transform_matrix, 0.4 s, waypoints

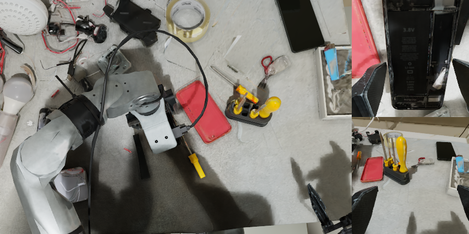R 163 -279 156, 89 37 -27, 38 -92 -2, 82. L 288 49 69, -9 -9 -99, -37 93 -5, 67. Camera 153 5 832, 18 0 -98, 1 -100 0
right matrix: 0.252 0.380 0.890 0.163 0.087 -0.925 0.370 -0.279 0.964 -0.016 -0.266 0.156; gripper: 0.082
left matrix: -0.923 -0.375 -0.093 0.288 -0.367 0.926 -0.092 0.049 0.121 -0.051 -0.991 0.069; gripper: 0.067

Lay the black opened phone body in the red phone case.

left matrix: -0.880 -0.473 -0.038 0.310 -0.464 0.874 -0.142 -0.018 0.101 -0.107 -0.989 0.068; gripper: 0.056
